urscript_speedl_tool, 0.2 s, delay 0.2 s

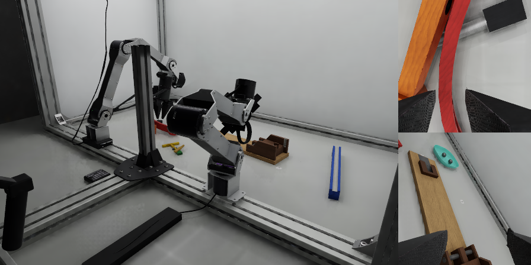R 141 313 980, 13 32 94, 69 -71 14, 55. L -181 434 1333, -18 98 -11, 68 21 71, 30. Camera 500, 0 36 93, 100 0 0

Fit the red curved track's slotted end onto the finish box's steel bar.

speedl(in_tool([0.000, 0.000, 0.000, 0.00, 0.00, 0.00]), a=5) # right
rq_move(97) # right
speedl(in_tool([0.003, -0.003, 0.021, 0.00, 0.00, 0.00]), a=5) # left
rq_move(171) # left
